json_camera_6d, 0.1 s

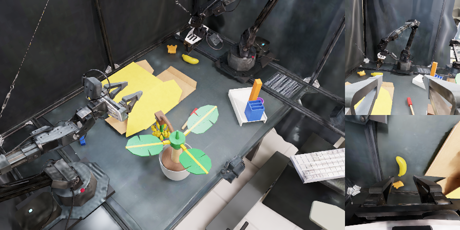R 91 -324 1339, -15 54 83, -58 63 -51, 56. L -129 -84 859, 68 -58 45, 73 47 -51, 63. Camera 918, 0 -63 -78
{"right": {"position": [0.091, -0.324, 1.339], "rotation": [0.800, 0.558, -0.221, -0.582, 0.632, -0.512], "gripper": 0.056}, "left": {"position": [-0.129, -0.084, 0.859], "rotation": [-0.082, -0.671, -0.737, 0.726, 0.466, -0.505], "gripper": 0.063}}

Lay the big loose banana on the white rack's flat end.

{"right": {"position": [0.089, -0.324, 1.345], "rotation": [0.791, 0.567, -0.229, -0.592, 0.615, -0.520], "gripper": 0.056}, "left": {"position": [-0.129, -0.084, 0.859], "rotation": [-0.083, -0.670, -0.738, 0.726, 0.466, -0.506], "gripper": 0.063}}
